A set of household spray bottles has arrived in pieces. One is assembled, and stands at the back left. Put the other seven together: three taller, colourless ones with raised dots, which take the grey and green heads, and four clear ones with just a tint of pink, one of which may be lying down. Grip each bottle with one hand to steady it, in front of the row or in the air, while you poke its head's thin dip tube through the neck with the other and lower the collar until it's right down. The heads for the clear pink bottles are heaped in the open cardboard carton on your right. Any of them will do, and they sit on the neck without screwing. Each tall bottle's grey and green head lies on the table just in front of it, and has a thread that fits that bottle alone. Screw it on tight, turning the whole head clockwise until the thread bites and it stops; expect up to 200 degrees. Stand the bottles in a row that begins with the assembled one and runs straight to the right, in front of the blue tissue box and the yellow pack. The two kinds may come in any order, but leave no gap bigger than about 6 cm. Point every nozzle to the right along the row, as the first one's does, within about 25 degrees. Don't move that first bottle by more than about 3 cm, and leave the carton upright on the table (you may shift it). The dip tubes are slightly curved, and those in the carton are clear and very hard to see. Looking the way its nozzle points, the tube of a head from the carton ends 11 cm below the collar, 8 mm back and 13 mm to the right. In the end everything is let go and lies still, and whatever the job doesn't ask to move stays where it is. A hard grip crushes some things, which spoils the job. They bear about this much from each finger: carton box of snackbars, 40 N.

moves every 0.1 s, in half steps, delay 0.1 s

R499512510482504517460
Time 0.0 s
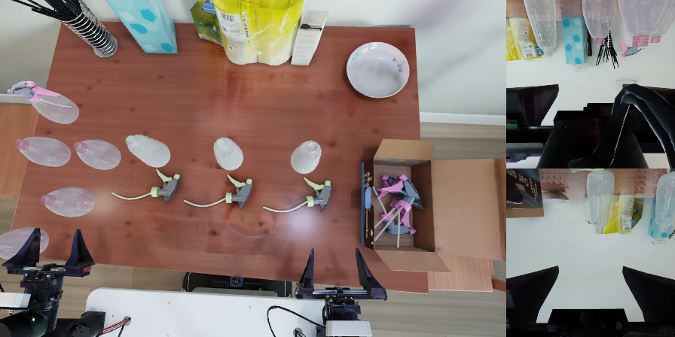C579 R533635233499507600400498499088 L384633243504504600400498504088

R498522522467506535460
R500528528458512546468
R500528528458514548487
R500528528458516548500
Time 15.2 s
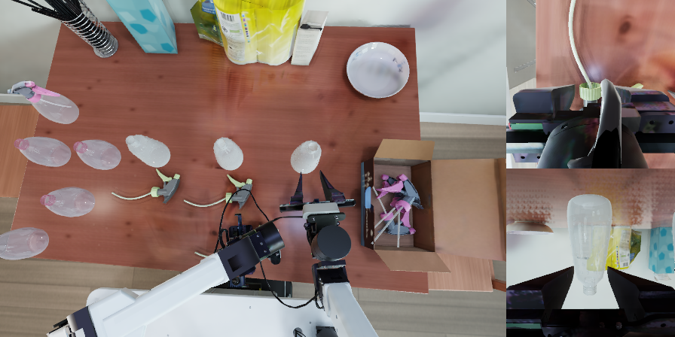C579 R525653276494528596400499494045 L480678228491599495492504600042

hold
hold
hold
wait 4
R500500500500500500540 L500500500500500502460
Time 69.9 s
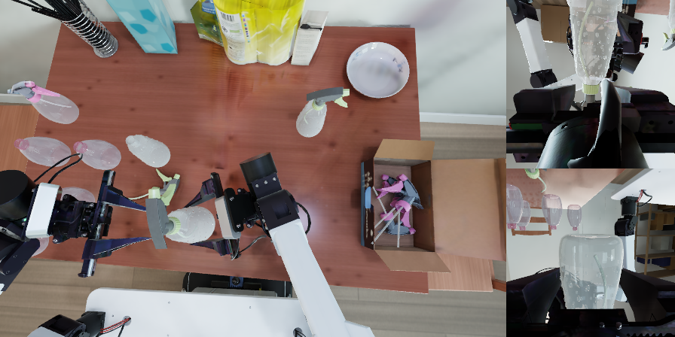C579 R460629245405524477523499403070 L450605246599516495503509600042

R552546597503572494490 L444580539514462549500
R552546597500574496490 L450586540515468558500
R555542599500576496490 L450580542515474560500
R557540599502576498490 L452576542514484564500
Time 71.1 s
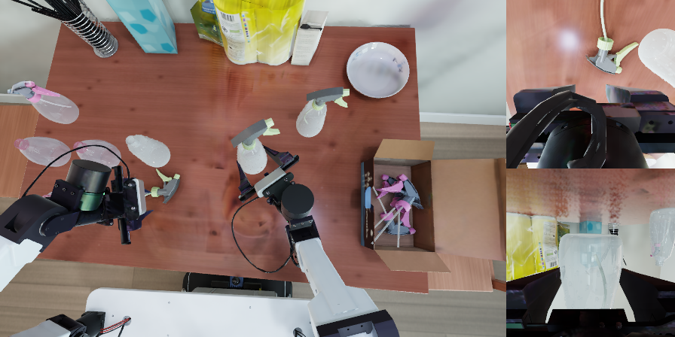C579 R489651290447523582416499446070 L425654259522597512487490599042

R581536581504580500490 L460554543503522560500
R569536578502566500490 L475528534507514537500
R558532575502554500490 L490502525509508515500
R542530570500534498490 L500486522510502499500
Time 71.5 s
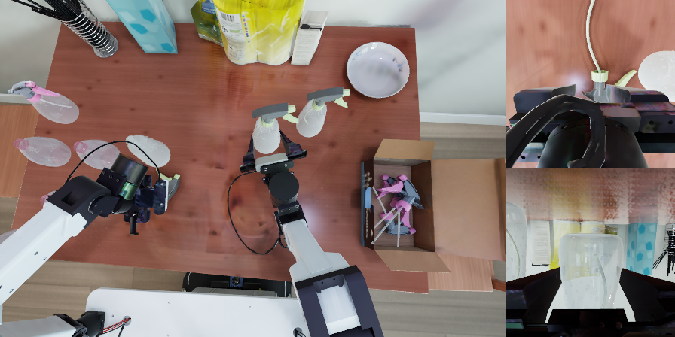C579 R498657305481521596402499481070 L418664262491599509501491600042

R532534565498522498490 L502486522508502497500
R525534552498516496490 L504488522508500497500
R521538540498514496490 L504488522508500497500
R516538520496512496490 L503492516506500497500
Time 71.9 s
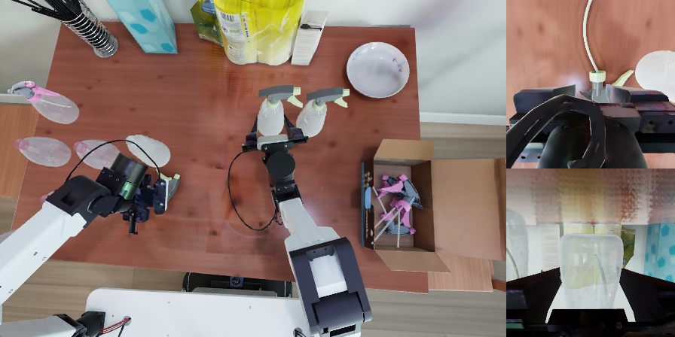C579 R501660317489520597401498489070 L419663263491599510502490599042

R517538508496510496490 L501494512
R518538502498510496490 L501496506
R518538500500510498490 L502496504
R518524498500512498490
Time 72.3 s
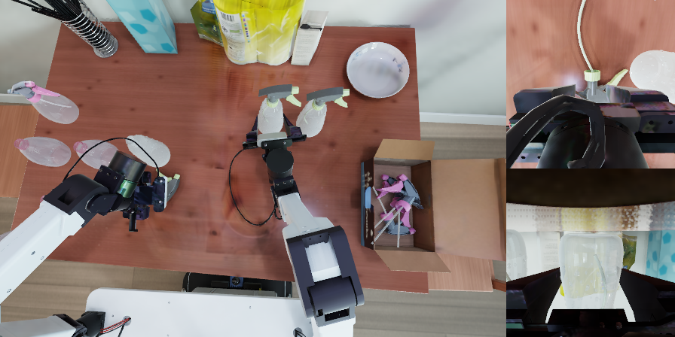C579 R501666319489522597401499489070 L419663264492599512502488599042

R516514497500512496490
R516514497498512496490
R516514497498510496490
R516514497498510496490
R516514497498510496490
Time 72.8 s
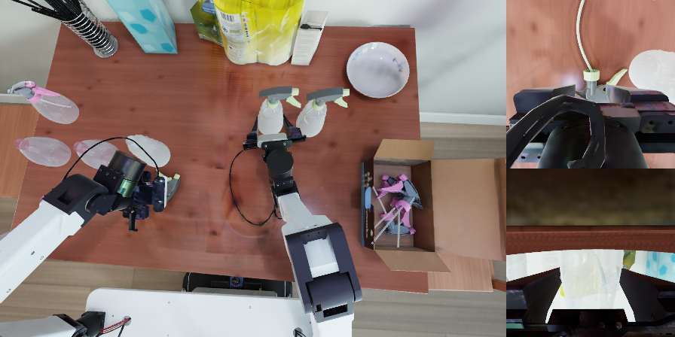C579 R501667319489520597401498489070 L419662264492599512502488599042

R514514497498510498490
R510514497496508498490
R508512497
R506512497
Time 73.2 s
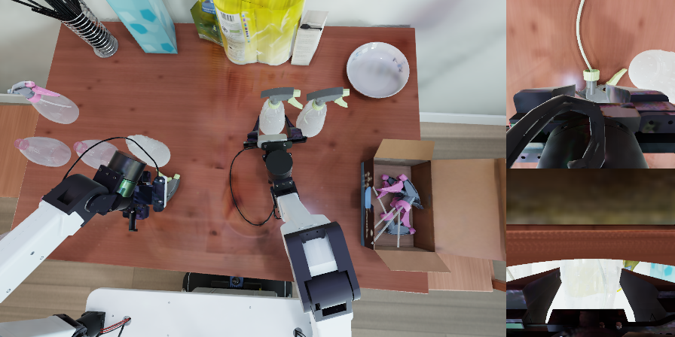C579 R502667319493520598400499493070 L419662264492599512502488599042

R504512496
R504510496
R504510498
R502508498
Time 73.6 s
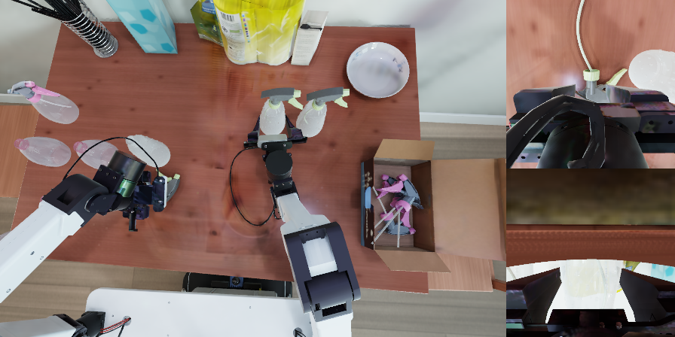C579 R502667319494520598400499494070 L419662264492599512502488599042

R502508498
R502508498
R502508498
R502508498
R502508498
R502506498
R502506500
R502506500
R502504498
R502504498
R500504498
R500504500
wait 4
R500502500500500500519
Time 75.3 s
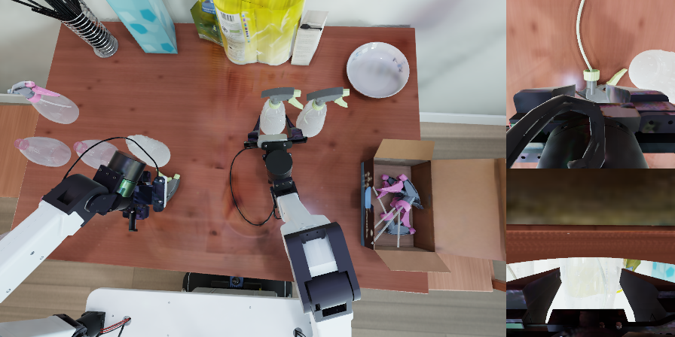C579 R503667319494520598400500494070 L419662264492599512502488599042

R500502500500498500519
R500502500500498500516
R489454511516496505500
R483442515520496506500
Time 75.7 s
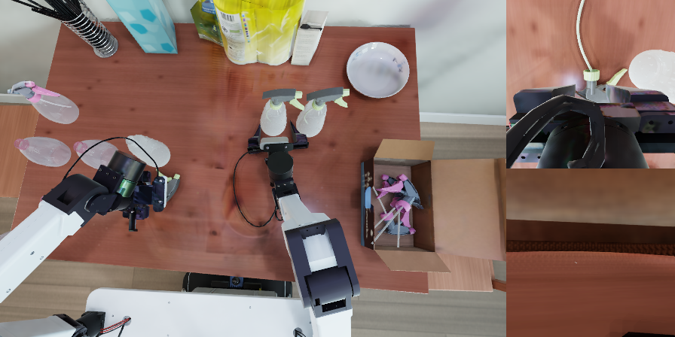C579 R505675318496529596400502496087 L419662264492599512502488599042

R487462509514496503500
R492484503506498503500
R498482474 L498528504
R501474446 L495556508
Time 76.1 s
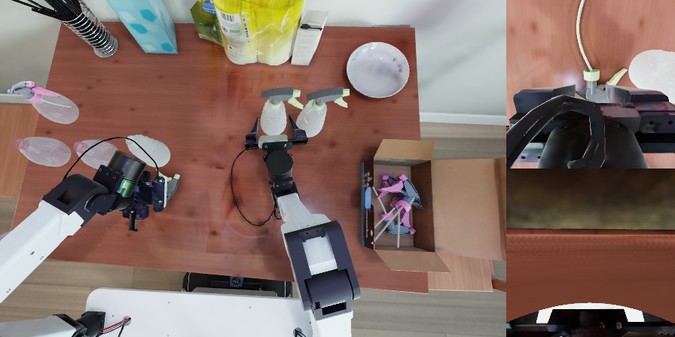C579 R503669318495522597400500494087 L419663264492599512502488599042

R502464436 L497566510
R505460438 L499562512
R507450446 L499546510
R504440452 L497538508
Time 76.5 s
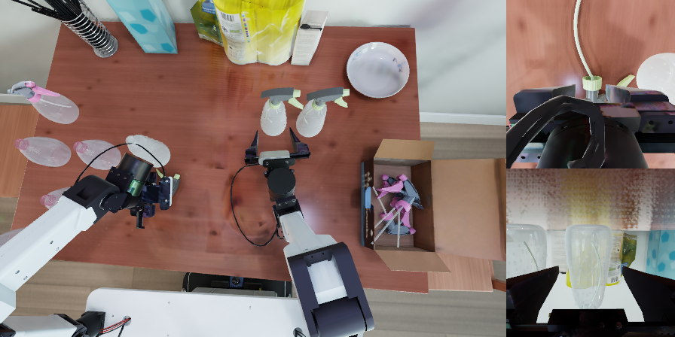C579 R503662306493522597400500493087 L418673266492599512502488599042

R501452464 L500526504
R503454468 L500516502
R503452470 L500508500
R502446472 L500506500
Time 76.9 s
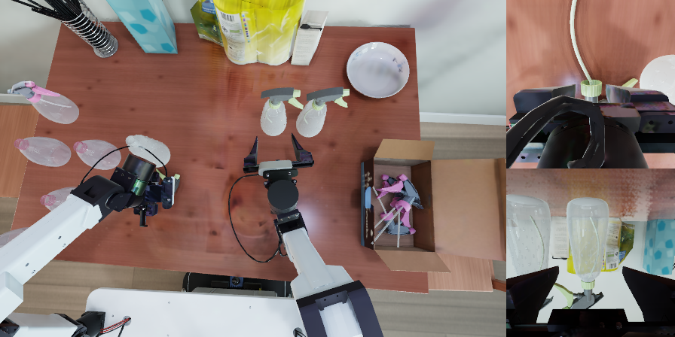C579 R503652299493521598400500493087 L418676266492599513502487599042

R502470482 L500506498
R503482484 L500506498
R503480484 L500506500
R501474486
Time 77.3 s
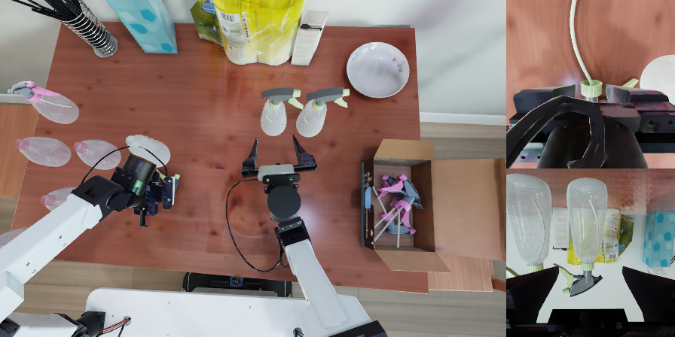C579 R503644296493521598400500493087 L418677266492599513502487599042

R501480488
R503486488
R503488490
R503488492
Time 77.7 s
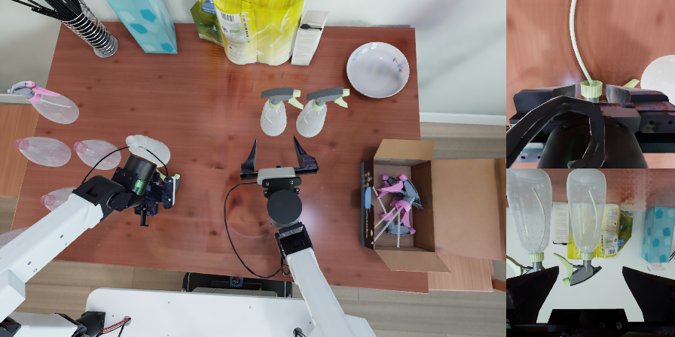C579 R503640294493521598400500493087 L418677267492599512502488599042

R503490492
R503488492
R503490494
R502496498
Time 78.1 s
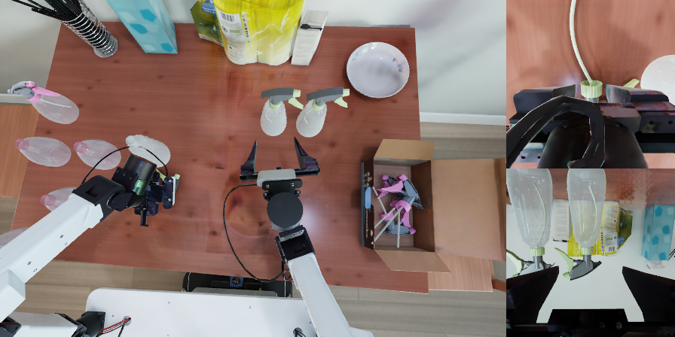C579 R503637292493521598400500493087 L418677267492599512502488599042

hold
hold
hold
hold
hold
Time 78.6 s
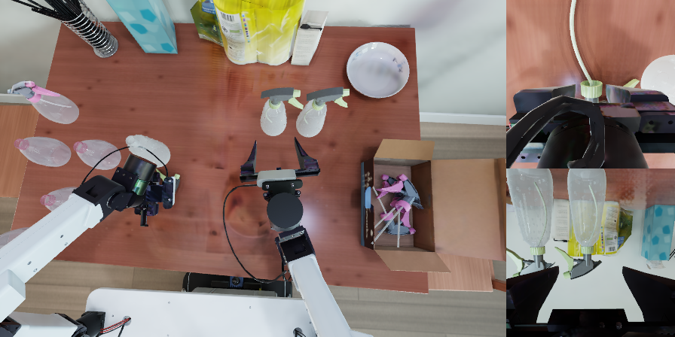C579 R503637292494521598400500494087 L418677267492599512502488599042

L500500500502500500460
L500500500502500500460
L500498500500500500472
L500498500500500500472
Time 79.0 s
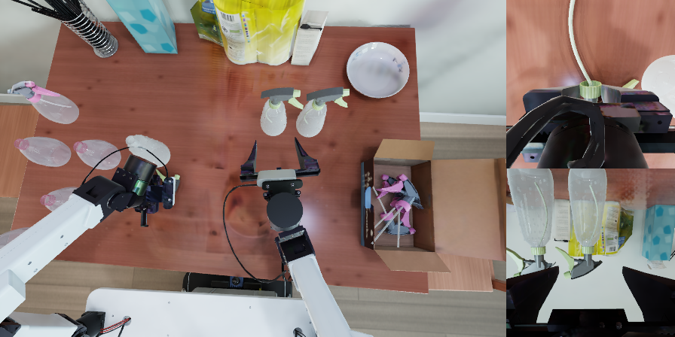C579 R503637292494521598400500494087 L418678266492599513502488599028

L500498500500500500472
R456508496498488498500 L500468498
R410518492498478498500 L503440494
R383526488496470498500 L507416491506498497490
R379524487498468500500 L508414483508496495490
R382520492498468500500 L514400475522488484490
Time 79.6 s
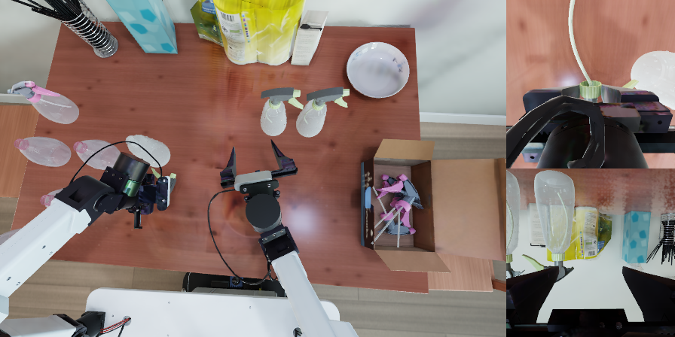C579 R487641291482523596402500481087 L419667266494599515502485599028

R380522489498468498500 L521388470532480475490
R382524490498468498500 L527382468537478467490
R383526488498468498500 L529384470537476463490
R383526488498468498500 L529382470536476461490
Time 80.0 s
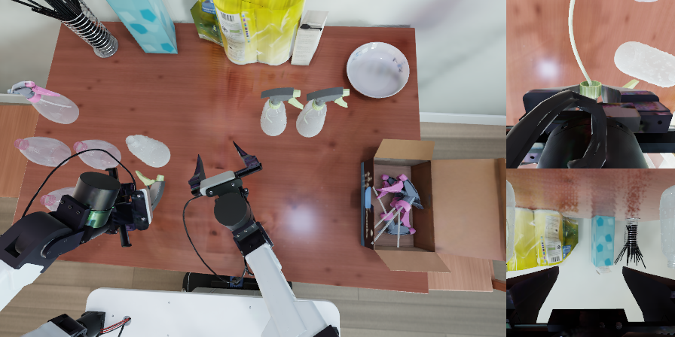C579 R465645289464524590407499463087 L422646260506594534489467594028

R381526485496468498500 L531380471534476457490
R383528486496468496500 L529380472532478455490
R383528486496468496500 L527380472530478450490
R383530486496468496500 L527378472529480448490
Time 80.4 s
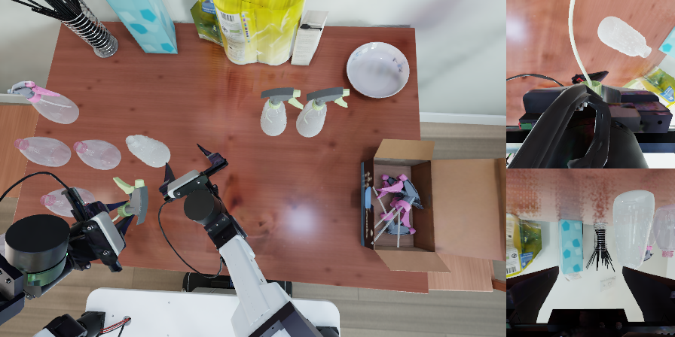C579 R443649287447526581416499446087 L428624253524580554467454583028

R383530486496468498500 L527376472525482444490
R429522490498478498500 L526372474523484442490
R473514492498490498500 L529368472522486438490
R498506500 L529366472518488435490
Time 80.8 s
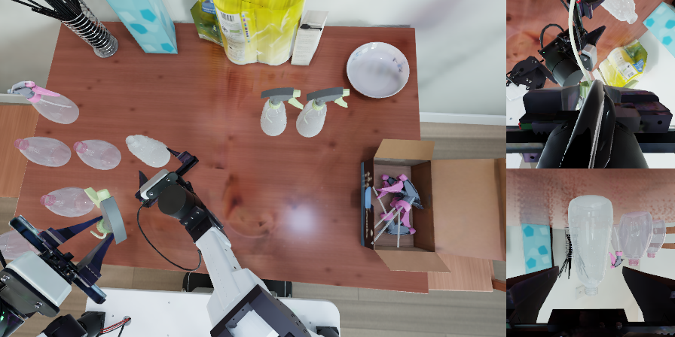C579 R426653285435528571426498433087 L433602247543560567446458572028

R500504502 L527366472516490433490
R500504500 L525366470512492431490
R502506500 L523364470510494431490
R502506500 L523362470510496429490
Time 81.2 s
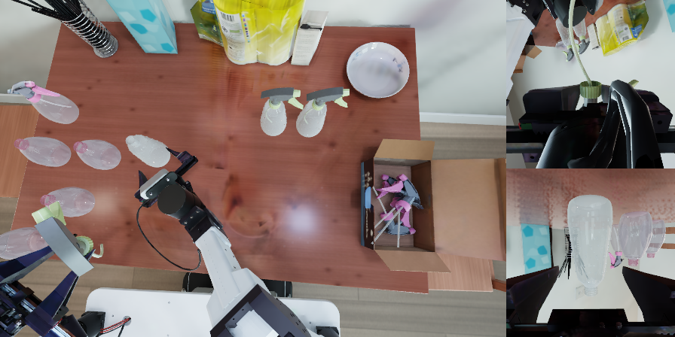C579 R425653285435528571426498433087 L439580240559535573430477568028

R502504500 L521362468508498428490
L510408481506498452490
L498454496504496476490
L494486503501496492490
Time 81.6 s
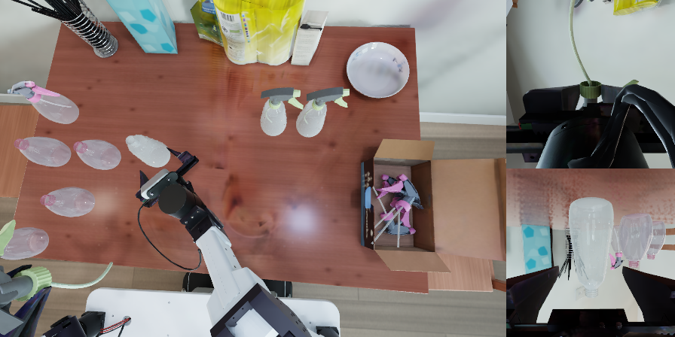C579 R426653285435528571426499433087 L443561235567511573426499567028

L494490501501496494490
L494490501503496494490
L494488501502496496490
L496490502
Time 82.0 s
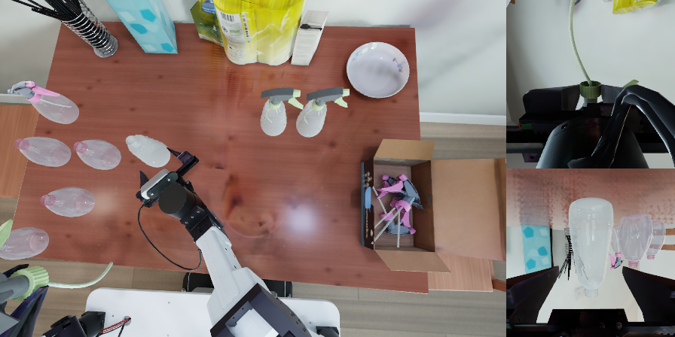C579 R426654285435528571426499433087 L443560236566510574425500566028

L498494500
hold
hold
hold
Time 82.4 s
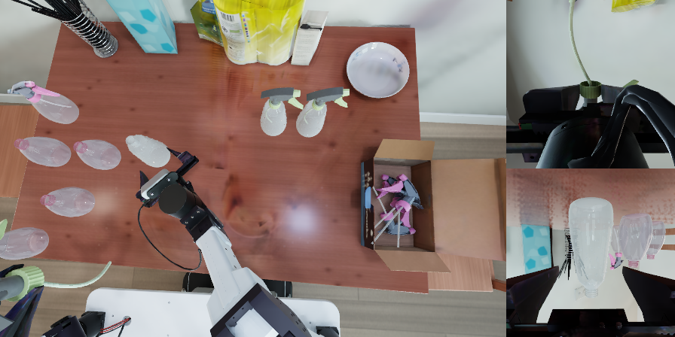C579 R426653285435528571426499433087 L442560236566509575425500566028

hold
R485520515
R471540530
R480538520
R482534519
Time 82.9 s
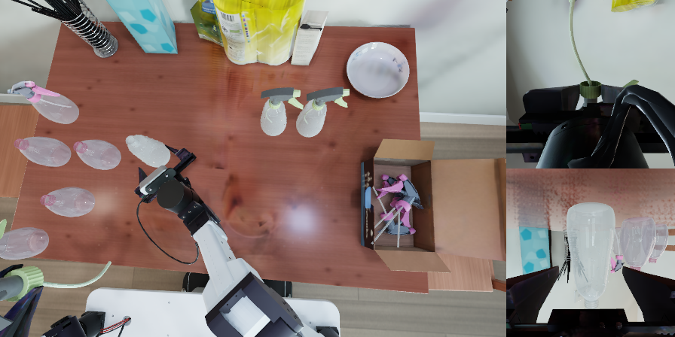C579 R423658288435528571426499433087 L442560236566509575425500566028

R478524522
R480532522
R489524511
R491518509
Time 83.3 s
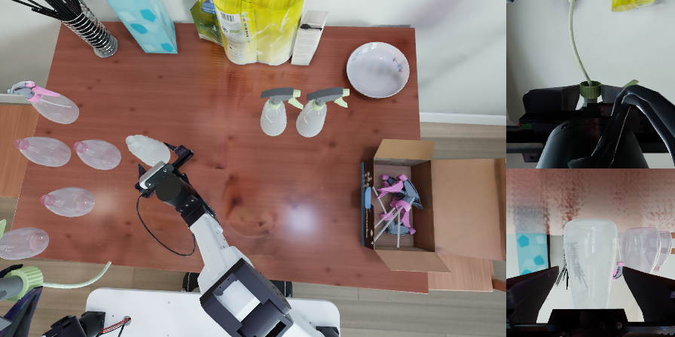C579 R419663291435528571426499433087 L442560236566509575425500566028

R489516511
R489522511
R493518507
R493514505
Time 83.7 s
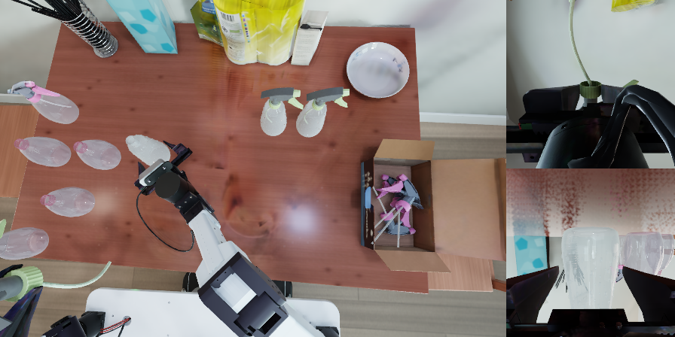C579 R417666293435528571426499433087 L442560236566509575425500566028

R493514507
R493516507
R493518507
R495514506
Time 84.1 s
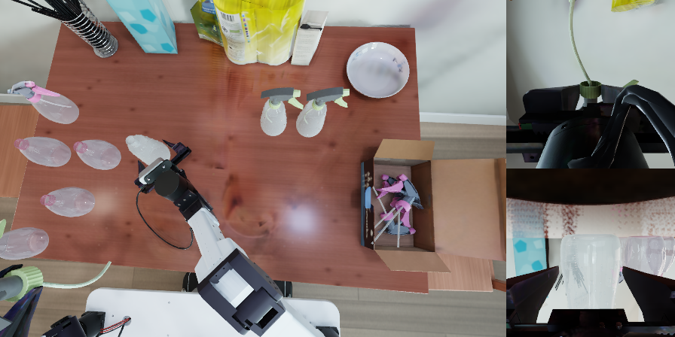C579 R416667295435528571426499433087 L442560236566509575425500566028

R498510502
R500506500
R500504500
R500504500
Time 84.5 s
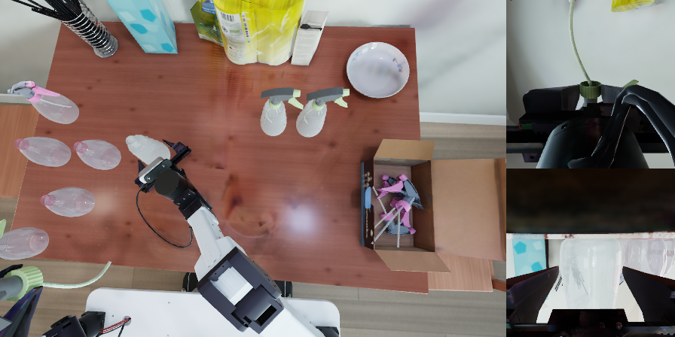C579 R416668295435528571426499433087 L442560236566509575425500566028

R500504500
hold
hold
R500500500500498500460
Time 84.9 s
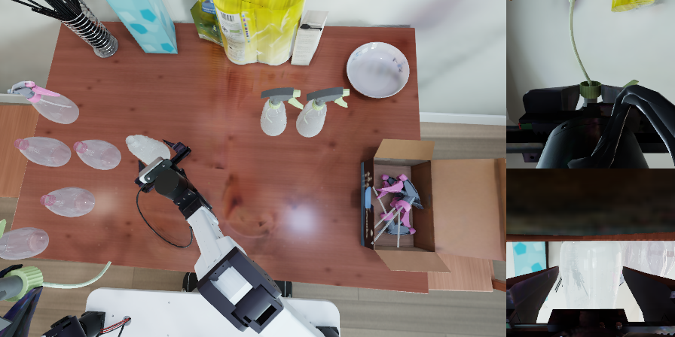C579 R416669295435528571426499433087 L442559236566509575425500566028

R500500500500498500460
R500500500502500500460
R500500500502500500460
R498500500500500500460
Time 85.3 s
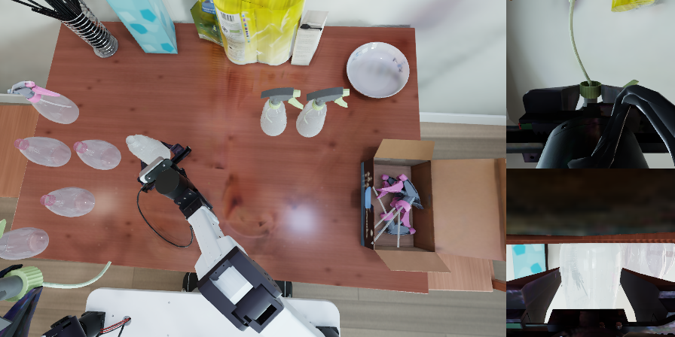C579 R416669295435528570427499432072 L442559236566509575425500566028

R498500500500500500460
R500472496
R503442494
R518430477
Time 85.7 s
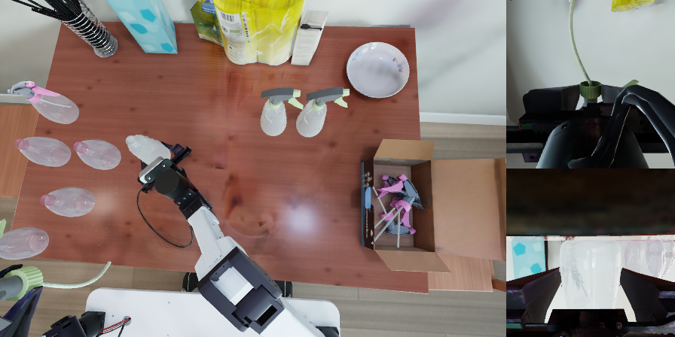C579 R416667295435529570427499432072 L442559236566509575425500566028

R531434463502502502490
R536454459
R538456455502504500490
R540454453
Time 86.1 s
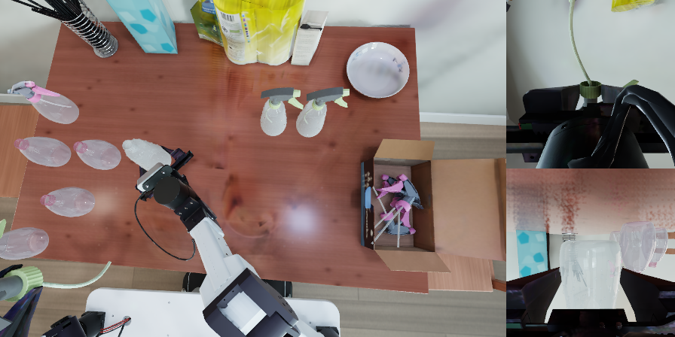C579 R422658288435530570427499432072 L442559236566509575425500566028

R543452450504504504490
R531462465504504504490
R531462465
R538462457
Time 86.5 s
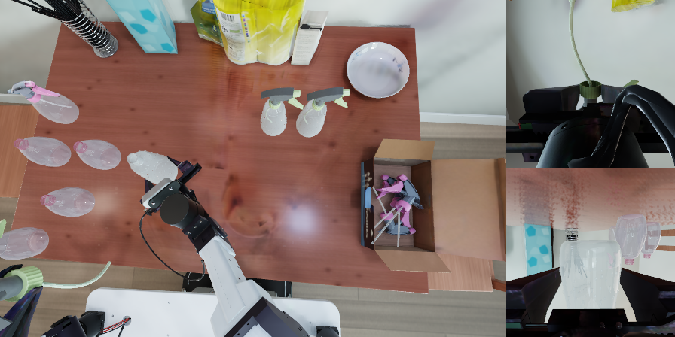C579 R429652279436529571426500433072 L442559236566509575425500566028

R545454450502504502490
R531462467
R531464465 L508502503
R540466455500504504490 L515502507
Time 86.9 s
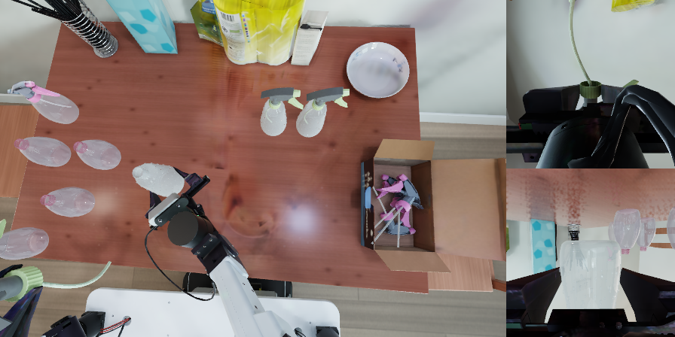C579 R436646271437529572425501434072 L442559236566509575425500566028

R545456448502504504490 L519502510
R531466465 L513502507
R533470465 L513502507
R540468455498504502490 L515500507
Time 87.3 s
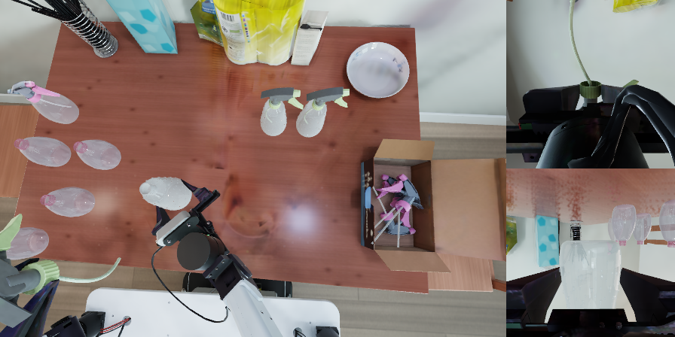C579 R443640263438528573424501435072 L446560237566509575425500566028

R545460450 L519502510498500500490
R533470463 L513502507
R529478470500504502490 L509500507
R527480470 L510500505
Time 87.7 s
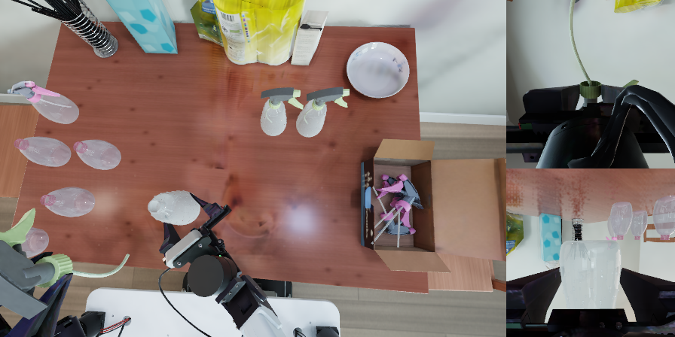C579 R450635255438528573423500436072 L448561238566510575425500566028

R524476474 L510500505
R520480480 L508500505
R518484483500504502490 L506500505
R515486485 L504500502
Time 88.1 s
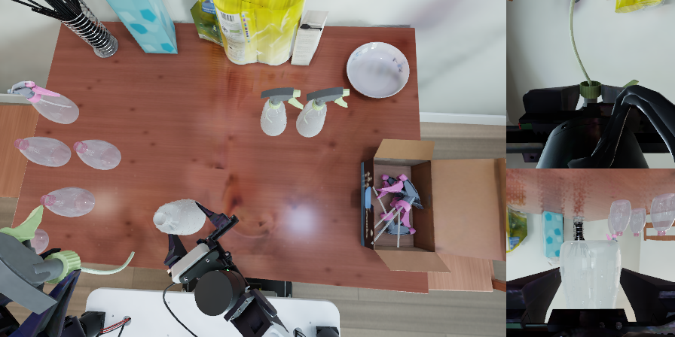C579 R454632250439527574423500436072 L450561239566510575425500566028

R513486487 L504500502
R511486489 L504500502
R511488489 L504500502
R511488489 L504500502
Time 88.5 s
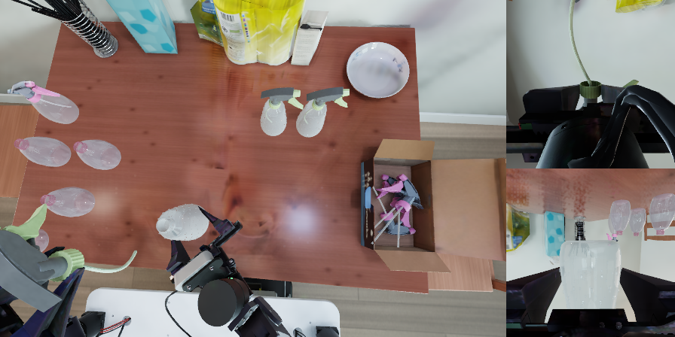C579 R456630248439528575422500437072 L451561240566510575425500566028

R509488491 L504500502
R506490497
R502492500
R502494500
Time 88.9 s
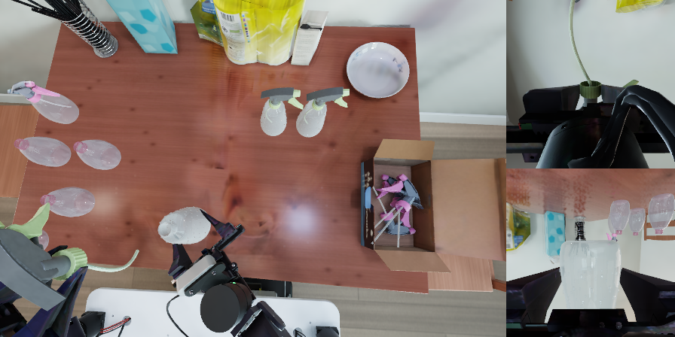C579 R457630246439528575422500437072 L451561240566510575425500566028

R502492500
R502492500
R502494500
hold
hold
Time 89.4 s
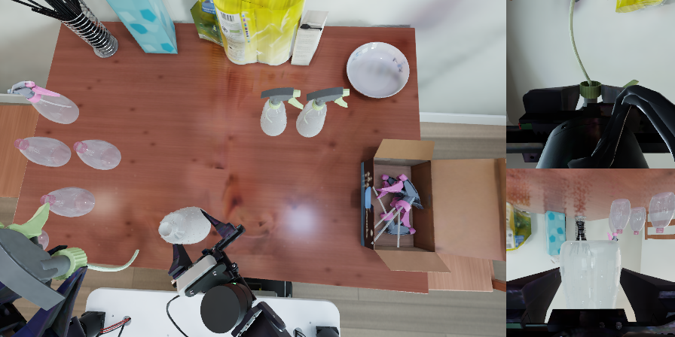C579 R457629246440527575422500437072 L451561240566510575425501566028

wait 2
L517506516
L534512529
L543518536
L541518534
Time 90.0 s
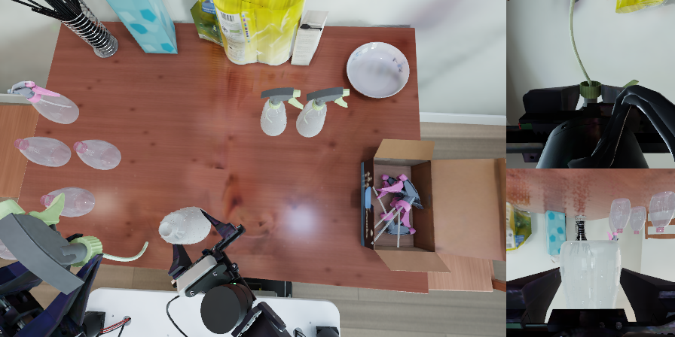C579 R457629246440527575422499437072 L455563243565510575424500565028

L524524522
L511534513
L497546512
L490552517
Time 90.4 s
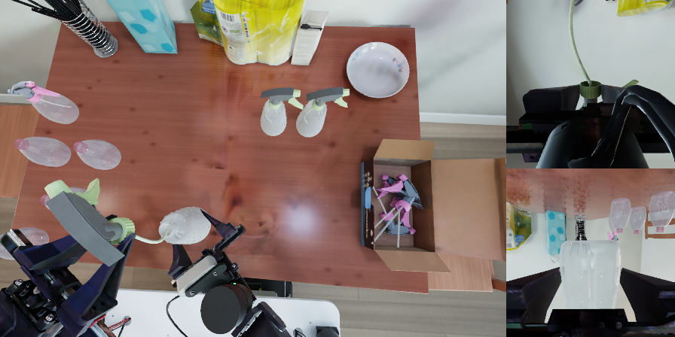C579 R457629246440527575422499437072 L459569248565510575424501565028

L489558515
L491562511
L496566504
L500564498
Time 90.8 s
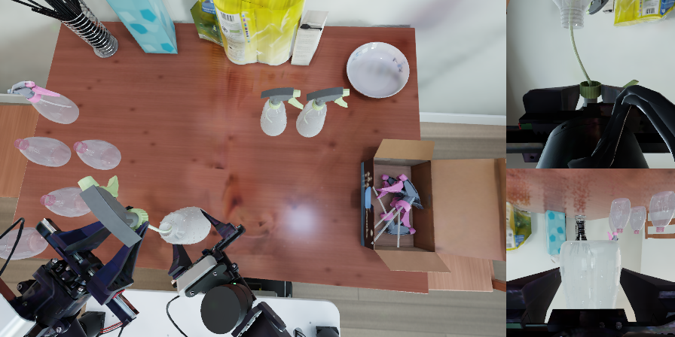C579 R457629246440527575422499437072 L457581250565511575424501565028

L507560489
L510552483
L507530489
L505518488
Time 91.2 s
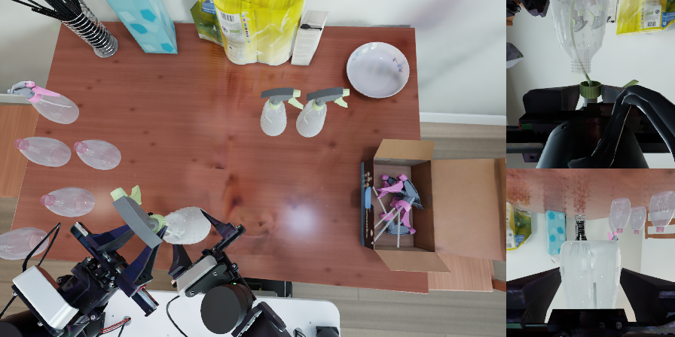C579 R457629246440527575422499437072 L459593248566511574425501566028

L507518485
L507526487
L505526492
L502516496
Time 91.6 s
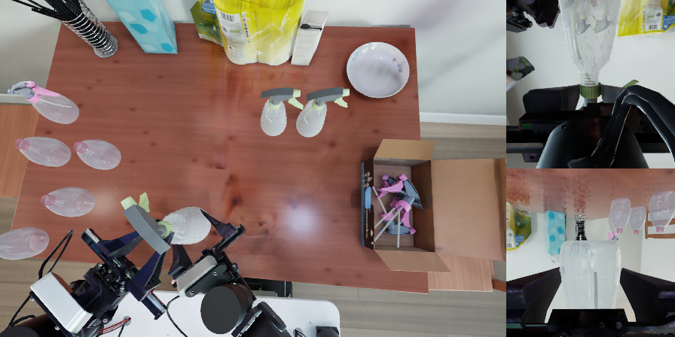C579 R457629246440527575422499437072 L460596246566509575425501566028

L500520498
L500524498
L500528498
R500494502 L502532498
